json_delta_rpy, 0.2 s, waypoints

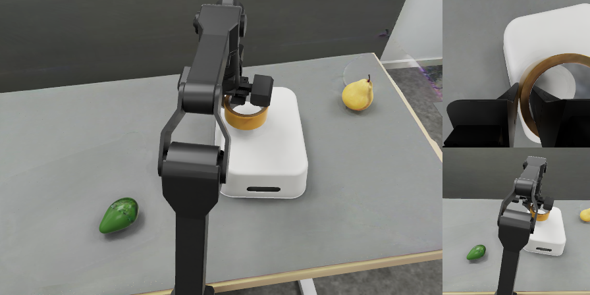R 361 -274 142, 16 -15 -97, -65 -76 1, 9. Camera -116 0 709, 53 -29 -79, -49 -87 -1

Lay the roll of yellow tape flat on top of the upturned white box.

{"arm": {"position": {"x": -18.4, "y": -20.3, "z": -11.6}, "rotation": {"roll": -0.4, "pitch": 0.3, "yaw": 0.1}, "grip": 0.00}}
